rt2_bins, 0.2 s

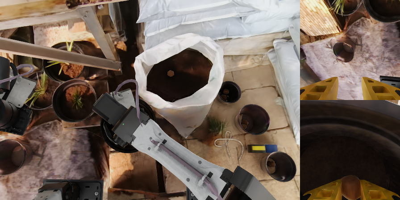R 247 43 229, 21 7 -98, 34 -94 1, 17. L 230 334 390, 7 40 -92, -25 -88 -40, 25. Camera 166 -21 881, 22 1 -97, 1 -100 -1

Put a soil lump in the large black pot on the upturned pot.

0 129 130 133 130 126 128 171 128 128 128 128 128 128 184
